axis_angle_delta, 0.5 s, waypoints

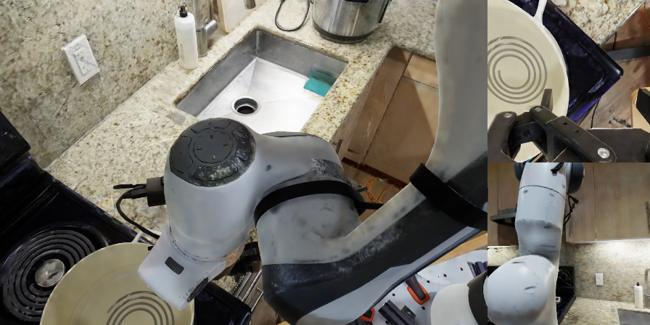R 218 406 374, 7 8 -99, -22 -97 -9, 82. Camera 22 424 939, 55 -22 -80, -38 -93 0

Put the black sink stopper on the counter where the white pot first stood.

position: -0.6 -0.8 0.8; rotation: 0.19 0.80 -0.57 2.9; gripper: 8.2
